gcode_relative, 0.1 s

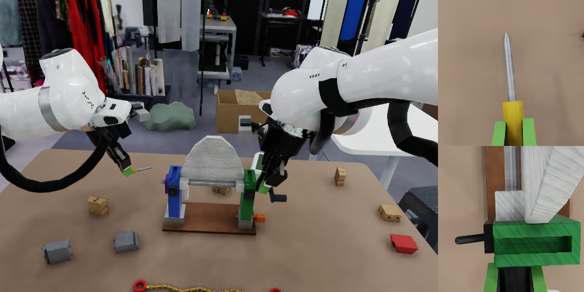R 498 -123 146, 4 26 -96, 100 -1 4, 25. L 597 241 103, 19 -27 -94, -77 -63 3, 15. Camera -115 16 593, 87 -3 -49, -1 -100 6

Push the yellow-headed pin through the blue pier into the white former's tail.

T1 G91 G1 X0.0 Y0.0 Z0.0 A0.0 B0.0 C0.0 S0.1
T2 G91 G1 X-9.3 Y-0.8 Z2.0 A-0.7 B0.2 C-3.9 S0.0
